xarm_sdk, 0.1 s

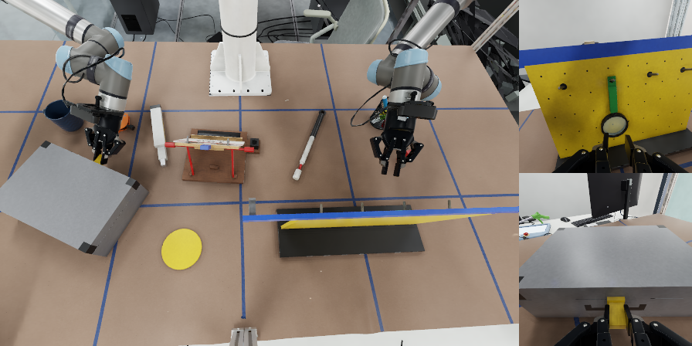R 452 -466 74, 70 -36 -62, -45 -89 0, 25. L 588 415 207, 86 -18 -47, -24 -97 -7, 30. Camera 849 3 804, -41 7 -91, 6 100 5
right.set_servo_cartesian([451.9, -465.8, 74.2, 179.6, -51.9, -26.4])
right.set_gripper_position(246)
left.set_servo_cartesian([587.5, 414.9, 206.7, -171.6, -61.3, -21.2])
left.set_gripper_position(292)

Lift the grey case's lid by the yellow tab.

right.set_servo_cartesian([452.5, -464.8, 95.2, 179.5, -48.3, -26.2])
right.set_gripper_position(2)
left.set_servo_cartesian([488.6, 460.7, 195.9, -166.1, -52.9, -49.0])
